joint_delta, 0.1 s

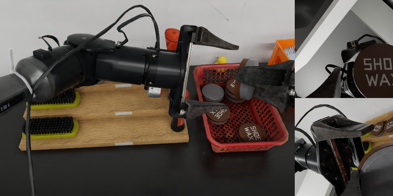R joints 1 61 -38 90 51 -49, 275 -124 285, 58 79 -21, 35 -48 -80, 65. L joints -29 99 -77 -87 60 -25, 288 -85 283, -2 -98 -20, 62 -17 77, 89. Camera 0 34 569, 66 2 -75, -3 -100 -4

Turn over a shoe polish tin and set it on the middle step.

R500500500499500500489 L484508490497472491499
